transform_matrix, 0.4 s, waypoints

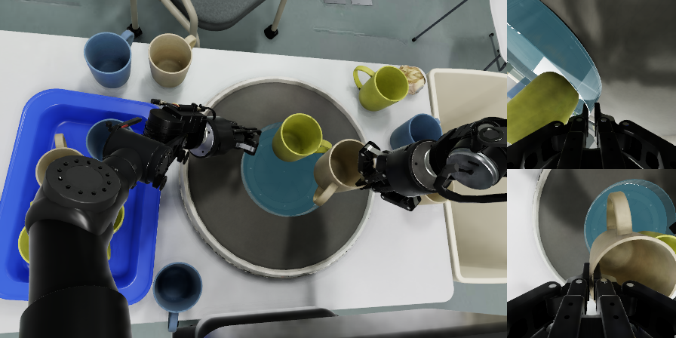R 279 -154 238, 4 4 -100, 72 69 6, 6. L 408 4 66, 28 -75 -60, 57 63 -53, 9. Camera 149 207 874, 21 -24 -95, 0 -97 24
right matrix: -0.690 0.723 0.039 0.279 0.724 0.688 0.043 -0.154 0.004 0.058 -0.998 0.238; gripper: 0.006
left matrix: -0.776 0.568 0.276 0.408 0.196 0.632 -0.749 0.004 -0.600 -0.527 -0.602 0.066; gripper: 0.009

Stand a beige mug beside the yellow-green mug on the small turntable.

right matrix: -0.704 0.709 0.039 0.281 0.710 0.703 0.043 -0.152 0.003 0.058 -0.998 0.217; gripper: 0.000
left matrix: -0.776 0.568 0.275 0.409 0.196 0.632 -0.750 0.003 -0.600 -0.528 -0.602 0.066; gripper: 0.004
